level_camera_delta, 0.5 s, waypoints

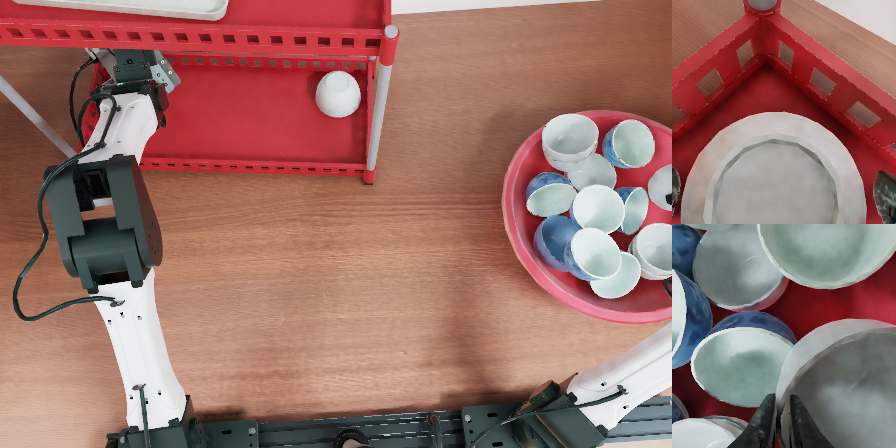R 534 799 321, -48 80 36, 80 22 57, 6. L -359 854 557, -43 71 56, 77 -4 64, 89. Camera 899, 0 95 33, 100 0 0

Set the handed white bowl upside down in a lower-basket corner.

R503455503501500498494 L522454479502499502499
